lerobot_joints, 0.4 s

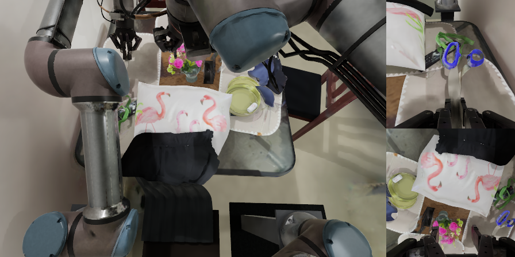R joints 122 -88 85 -106 -96 19, 442 33 389, 33 7 -94, -22 97 0, 54. L joints -86 -152 -28 -129 97 9, 684 312 102, -62 8 -78, 13 99 0, 16. Camera 74 5 760, 39 1 -92, 3 -100 0
{"right_j1.pos": 122.2, "right_j2.pos": -87.6, "right_j3.pos": 85.2, "right_j4.pos": -105.8, "right_j5.pos": -95.9, "right_j6.pos": 18.8, "right_grip.pos": 62, "left_j1.pos": -86.4, "left_j2.pos": -151.5, "left_j3.pos": -28.5, "left_j4.pos": -128.8, "left_j5.pos": 97.4, "left_j6.pos": 9.0, "left_grip.pos": 19}

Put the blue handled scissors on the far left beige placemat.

{"right_j1.pos": 122.2, "right_j2.pos": -87.6, "right_j3.pos": 85.2, "right_j4.pos": -105.8, "right_j5.pos": -95.9, "right_j6.pos": 18.8, "right_grip.pos": 62, "left_j1.pos": -83.7, "left_j2.pos": -158.6, "left_j3.pos": -22.8, "left_j4.pos": -127.4, "left_j5.pos": 102.7, "left_j6.pos": 15.4, "left_grip.pos": 0}
